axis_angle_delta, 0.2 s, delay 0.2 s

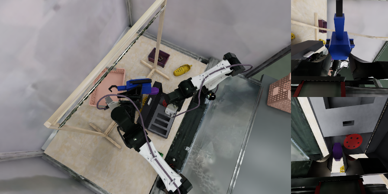R 149 -121 75, 0 17 -99, 100 -4 -1, 34. L 342 12 361, 39 -88 -26, 14 -22 97, 62. Camera 206 209 1007, 14 -27 -95, -89 -46 0

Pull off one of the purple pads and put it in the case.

right position: -0.1 0.1 0.0; rotation: -0.02 1.00 0.01 0.8; gripper: 0.0
left position: 0.0 0.0 0.0; rotation: -0.36 0.06 -0.93 0.1; gripper: 2.2
